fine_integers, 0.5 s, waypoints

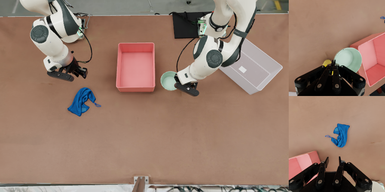R 417 -328 204, 3 6 -100, -27 -96 -7, 42. L 455 233 150, -9 -20 -97, -39 -89 22, 3. Camera 834 43 1081, -32 -2 -95, 0 100 -2
41732,-32765,20403,-30479,4170,-254,4239,45550,23304,15046,28590,-5992,-678,348

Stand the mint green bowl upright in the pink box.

40931,-32905,21180,-30408,3686,-64,4216,39404,17330,16335,27934,-9549,-954,5
